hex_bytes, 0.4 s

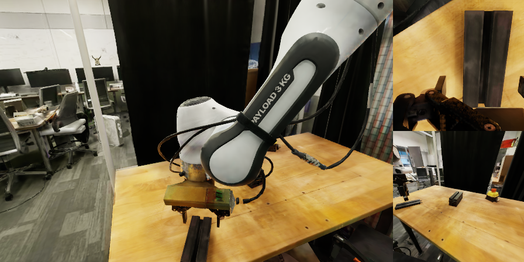R -2 427 406, 1 100 1, -98 1 17, 85. Camera 488, -1 35 93, 100 4 0

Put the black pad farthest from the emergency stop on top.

8017FD7FA800800800008
